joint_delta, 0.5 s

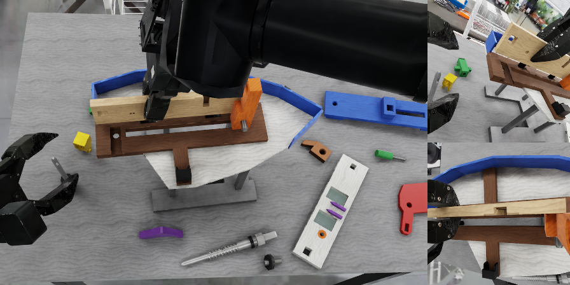R joints -104 -13 108 -82 122 -49 -45, 497 33 220, -2 26 -97, -100 -8 0, 13. L joints -40 76 -81 -125 19 14 11, 451 172 147, 72 -51 -48, -67 -32 -67, 72. Camera 153 3 867, 40 -10 -91, -6 -99 8

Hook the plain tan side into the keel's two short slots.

R515501503502505505509487 L500500500500500500500499
